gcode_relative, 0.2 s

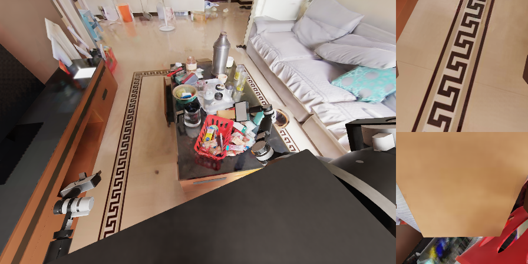R 708 -513 91, 60 51 -62, -79 22 -58, 74. L 616 470 32, 72 1 -69, 3 -100 1, 74. Base. Head -23 54. Camera 133 -27 867, 53 -22 -82, -38 -93 1

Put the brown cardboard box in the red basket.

T1 G91 G1 X3.2 Y0.9 Z-4.7
